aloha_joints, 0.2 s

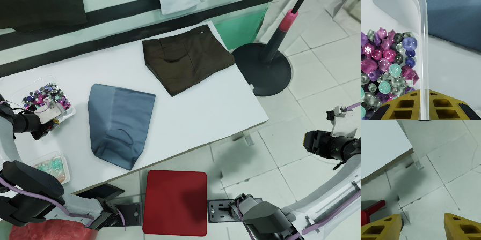R joints -58 79 89 -82 -20 -44, 193 -432 258, 45 -7 -89, -18 -98 -1, 41. L joints 40 104 89 -63 23 96, 333 426 143, 39 -17 -90, -80 -55 -24, 3. Camera 55 -36 832, 36 0 -93, -4 -100 -1
[0.696, 1.807, 1.546, -1.101, 0.395, 1.674, 0.03, -1.015, 1.382, 1.560, -1.425, -0.353, -0.772, 0.43]

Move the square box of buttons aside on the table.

[0.776, 1.933, 1.640, -1.101, 0.476, 1.794, 0.00, -1.015, 1.382, 1.560, -1.425, -0.353, -0.772, 0.42]
